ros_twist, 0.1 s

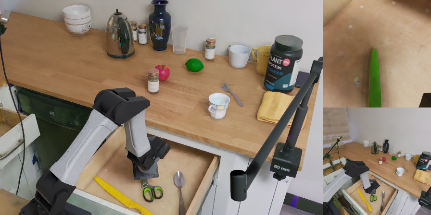R 401 -63 -152, 56 41 -72, 58 -81 -2, 40. Camera -402 -511 842, 73 34 -59, 43 -90 0

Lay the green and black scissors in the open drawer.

twist: {linear: {x: -0.032, y: -0.005, z: 0.219}, angular: {x: -0.02, y: -0.02, z: 0.02}}
gripper: {position: 0.046}
